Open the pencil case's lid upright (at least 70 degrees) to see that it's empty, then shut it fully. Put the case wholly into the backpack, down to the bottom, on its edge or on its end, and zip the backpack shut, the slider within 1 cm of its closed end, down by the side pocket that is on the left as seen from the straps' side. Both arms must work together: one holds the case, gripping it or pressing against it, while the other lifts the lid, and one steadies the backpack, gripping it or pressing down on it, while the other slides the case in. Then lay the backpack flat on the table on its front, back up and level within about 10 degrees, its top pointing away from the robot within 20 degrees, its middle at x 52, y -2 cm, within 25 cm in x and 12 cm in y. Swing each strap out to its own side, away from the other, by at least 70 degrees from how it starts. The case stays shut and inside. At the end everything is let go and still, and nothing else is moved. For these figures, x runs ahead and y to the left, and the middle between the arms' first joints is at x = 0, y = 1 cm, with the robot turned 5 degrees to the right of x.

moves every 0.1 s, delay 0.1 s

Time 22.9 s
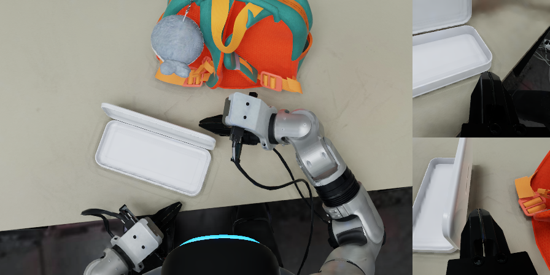C580 R497709292412544515518502598000e559697248 L488723259567536565569500428000e450690188

R498497495 L503511505
R497499490 L503508508
R497501487 L503506506
R495500484 L502504504
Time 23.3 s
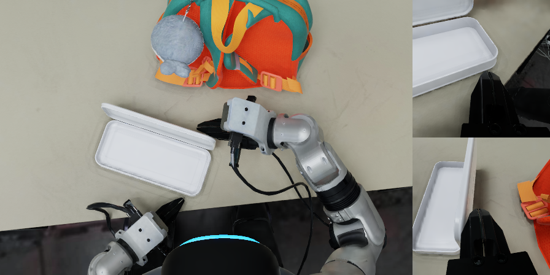C580 R496707289411544515518501598000e559697247 L489726261567537564569501428000e450693190

R494500482 L502503503
R493502478 L501502501
R492504475
R491509475
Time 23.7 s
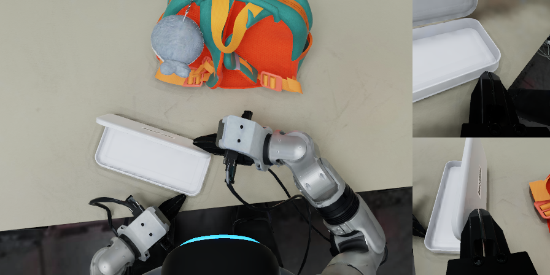C580 R494708283412544516519501598000e560699243 L490727263567538564569500428000e450694192

R490513475
R491518479
R493519483
R495516488
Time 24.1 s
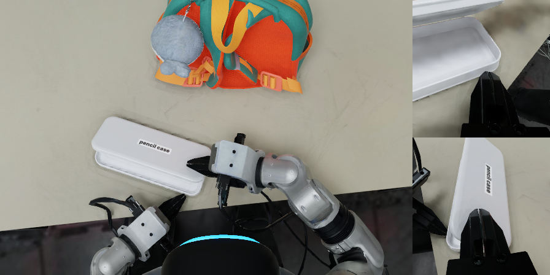C580 R491712275411544516519503598000e560702238 L490727263567538564569500428000e450694191

R496514491
R497513494
R498513495
R498512496
